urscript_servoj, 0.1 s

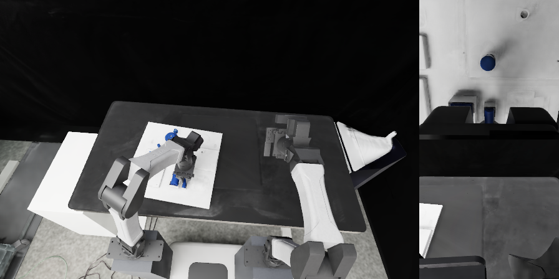R joints -1 72 70 -42 -1 0, 332 -250 207, 72 1 -69, 1 -100 0, 72. L joints -29 102 70 -50 -4 -22, 264 96 34, 14 0 -99, -12 -99 -1, 11. Camera -118 -5 913, 56 1 -83, 5 -100 3
servoj([-0.0097, 1.2629, 1.2219, -0.7265, -0.0149, -0.0064]) # right
rq_move(7) # right
servoj([-0.5102, 1.7870, 1.2206, -0.8782, -0.0650, -0.3839]) # left
rq_move(216) # left

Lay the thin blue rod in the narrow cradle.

servoj([-0.5039, 1.8192, 1.2179, -0.8486, -0.0608, -0.3757]) # left
rq_move(255) # left
